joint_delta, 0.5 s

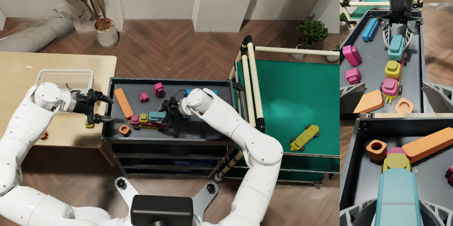R joints -5 -61 -10 -71 57 18 46, 504 42 180, 3 71 -71, 100 -3 1, 42. L joints -27 -23 39 -79 -66 0 -68, 466 239 298, 16 -77 -62, -99 -17 -4, 67. Camera 8 -3 1199, 45 0 -89, 4 -100 3

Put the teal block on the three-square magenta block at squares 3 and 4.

R482488493517491484492458 L500500500500500500500501
